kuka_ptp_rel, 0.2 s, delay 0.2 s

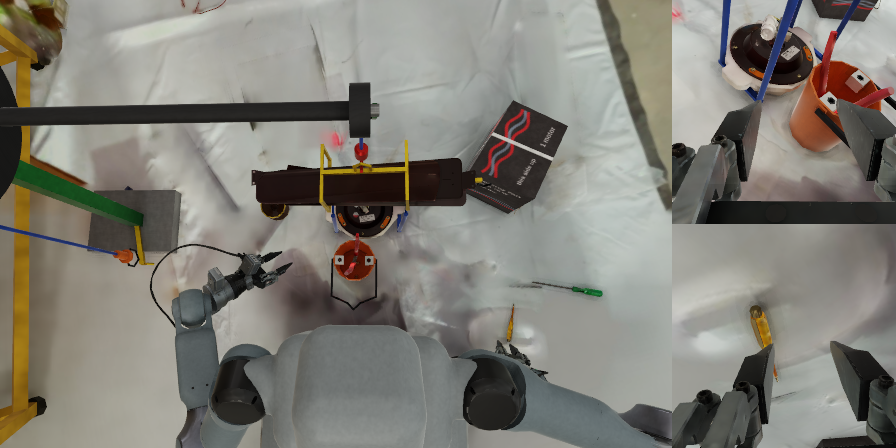R joints -123 20 -1 99 -97 -27 -13, 32 -438 80, 44 -2 -90, 28 95 11, 39. L joints 101 -66 -56 -108 -14 18 66, 279 231 267, 49 -71 -51, -67 -68 30, 49. Camera 127 -7 1591, 19 7 -98, 1 -100 -6

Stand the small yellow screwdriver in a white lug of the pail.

R: PTP_REL {A1 0.14, A2 1.12, A3 -0.03, A4 -1.35, A5 -3.42, A6 -0.98, A7 -1.12}
R: GRIP(39.4)
L: GRIP(50.1)
